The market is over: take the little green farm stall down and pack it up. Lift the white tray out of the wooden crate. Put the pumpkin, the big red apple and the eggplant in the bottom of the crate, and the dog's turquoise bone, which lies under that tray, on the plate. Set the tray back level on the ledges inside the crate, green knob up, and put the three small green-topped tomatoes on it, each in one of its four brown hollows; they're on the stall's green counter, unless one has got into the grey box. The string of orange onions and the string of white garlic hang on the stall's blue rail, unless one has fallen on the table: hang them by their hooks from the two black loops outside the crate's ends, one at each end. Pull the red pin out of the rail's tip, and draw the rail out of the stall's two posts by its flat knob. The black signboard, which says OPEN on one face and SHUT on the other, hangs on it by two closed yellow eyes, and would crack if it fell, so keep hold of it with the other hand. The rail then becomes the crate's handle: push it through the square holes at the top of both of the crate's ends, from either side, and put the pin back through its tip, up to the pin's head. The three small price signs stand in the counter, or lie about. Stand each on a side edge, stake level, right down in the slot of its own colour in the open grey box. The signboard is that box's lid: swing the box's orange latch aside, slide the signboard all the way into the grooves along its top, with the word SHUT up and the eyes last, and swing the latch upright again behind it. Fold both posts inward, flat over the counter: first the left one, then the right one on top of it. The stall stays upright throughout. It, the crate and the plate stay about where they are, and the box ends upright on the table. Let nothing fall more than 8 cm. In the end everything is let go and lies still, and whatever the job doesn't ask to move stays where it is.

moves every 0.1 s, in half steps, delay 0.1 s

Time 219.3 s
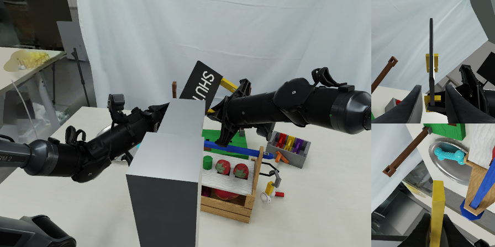C534 R514577373448551569461557428008 L494565367577480560536437432021

hold
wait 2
L512500510
L523496521
L532490530
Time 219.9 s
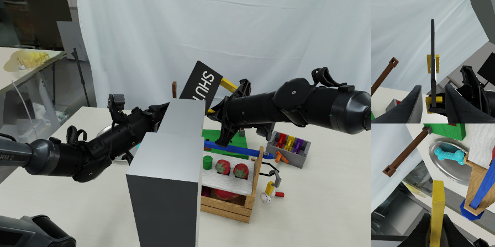C534 R514577373448551569461557428008 L495566369577481561537436432021

L538484529
L536486525
L533488522
L522494513
